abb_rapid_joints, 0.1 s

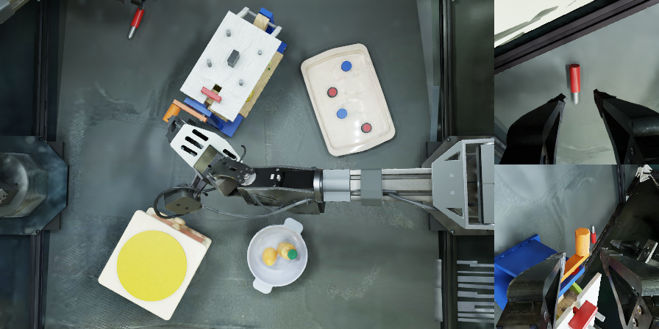R joints 0 24 -1 -55 37 -18, 106 112 134, 48 59 -64, 34 55 76, 36. L joints 56 23 -1 0 68 -15, 366 224 72, 1 0 -100, -35 -94 0, 29. Camera -7 -7 856, 6 0 -100, 0 -100 0
T_ROB_R: MoveAbsJ [-0.2,24.0,-0.8,-54.9,36.9,-17.8], vmax, fine, tool0;
T_ROB_R: g_MoveTo 36.1;
T_ROB_L: MoveAbsJ [56.5,22.7,-1.3,0.4,68.1,-14.6], vmax, fine, tool0;
T_ROB_L: g_MoveTo 28.8;

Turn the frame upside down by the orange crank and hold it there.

T_ROB_R: MoveAbsJ [-0.4,24.2,-0.7,-55.0,36.5,-17.8], vmax, fine, tool0;
T_ROB_R: g_MoveTo 36.4;
T_ROB_L: g_MoveTo 29.7;
